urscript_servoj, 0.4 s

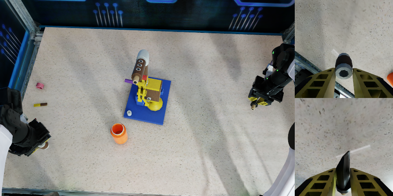R joints -10 127 104 -72 -5 15, 406 -366 49, -6 10 -99, -42 -90 -6, 18. L joints 19 72 57 -71 1 -30, 197 370 123, 5 2 -100, 75 -66 2, 23. Camera 34 34 826, 43 1 -90, 4 -100 1
servoj([-0.1751, 2.2149, 1.8201, -1.2499, -0.0806, 0.2562]) # right
rq_move(206) # right
servoj([0.3296, 1.2624, 0.9877, -1.2308, 0.0121, -0.5189]) # left
rq_move(192) # left

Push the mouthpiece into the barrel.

servoj([-0.0942, 2.0637, 1.6241, -1.1738, -0.2994, 0.5391]) # right
rq_move(255) # right
servoj([0.1239, 1.1254, 1.1750, -1.4560, 0.0226, -0.6875]) # left
rq_move(255) # left
